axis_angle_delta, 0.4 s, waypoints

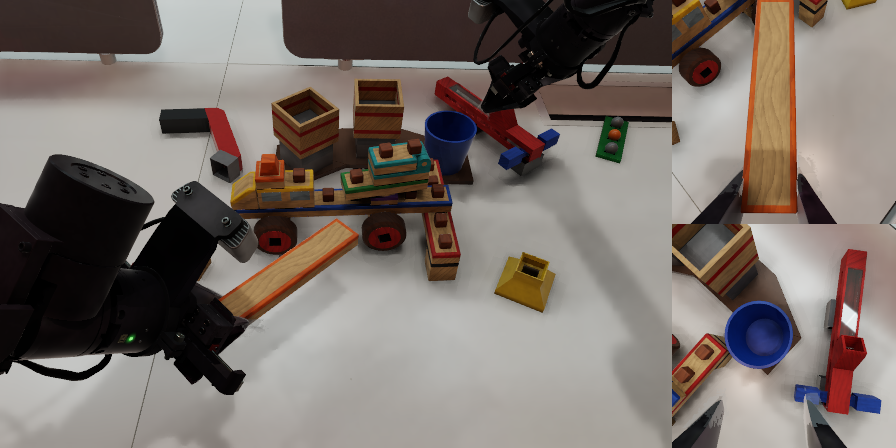R 493 -168 141, 34 32 -88, 68 -73 -1, 50. L 199 126 118, 48 -48 -74, -71 -71 1, 31. Camera -74 40 533, 68 -2 -74, 0 -100 2

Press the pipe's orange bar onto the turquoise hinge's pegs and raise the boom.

right position: 3.5 -3.4 -2.5; rotation: 0.26 -0.24 -0.93 8.5; gripper: 5.0
left position: -3.2 -4.8 -0.4; rotation: -0.10 -0.14 -0.98 10.9; gripper: 0.0
